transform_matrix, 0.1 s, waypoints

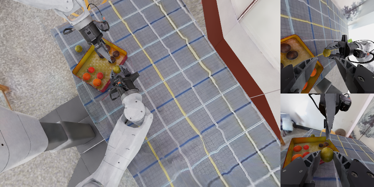R 404 91 127, 9 92 -38, 98 -1 20, 32. L 396 140 167, 12 -73 -67, -15 -68 72, 50. Camera 360 -189 878, 10 17 -98, 86 -51 0
right matrix: -0.176 0.981 0.086 0.404 0.390 -0.011 0.921 0.091 0.904 0.196 -0.380 0.127; gripper: 0.032
left matrix: 0.981 -0.151 0.122 0.396 -0.014 -0.680 -0.733 0.140 0.193 0.718 -0.669 0.167; gripper: 0.050

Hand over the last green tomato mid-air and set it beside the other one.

right matrix: -0.179 0.980 0.084 0.402 0.391 -0.008 0.920 0.092 0.903 0.197 -0.382 0.127; gripper: 0.029
left matrix: 0.981 -0.150 0.120 0.395 -0.014 -0.680 -0.733 0.140 0.191 0.718 -0.669 0.167; gripper: 0.051
